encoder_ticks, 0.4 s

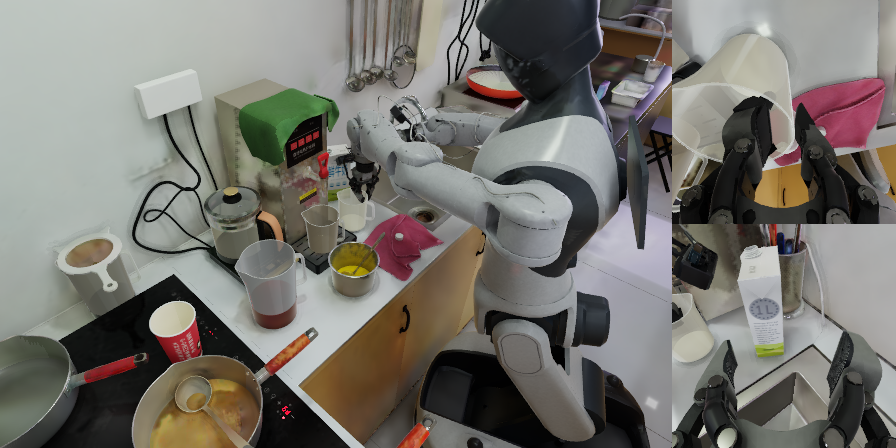R joints -91 -28 90 -95 -34 -30 0, 503 -348 175, 82 56 -14, 56 -83 0, 89. L joints -4 -117 10 -25 -7 8 -81, 453 -135 102, 0 -1 -100, -67 -74 0, 16. Camera 82 933 925, 31 -70 -64, -92 -40 0
1011,1729,3075,972,1661,1708,2042,89,2003,719,2158,1769,1964,2138,1130,16

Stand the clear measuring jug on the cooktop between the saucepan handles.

1011,1729,3075,972,1661,1708,2042,90,1887,876,2112,1455,1929,2294,1083,0
